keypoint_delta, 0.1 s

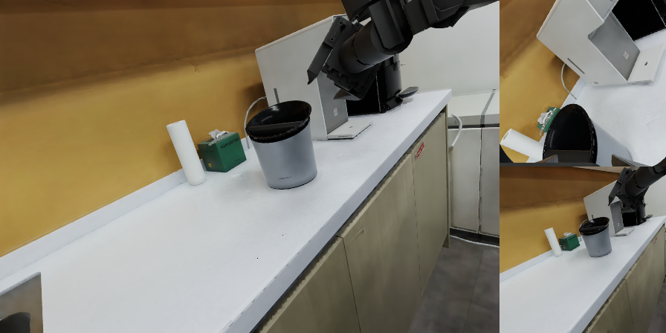R 144 57 531, -9 17 98, 72 69 -6, 62. Camera 279, -9 32 94, 96 28 0

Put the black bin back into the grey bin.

R505497488494491501512508499
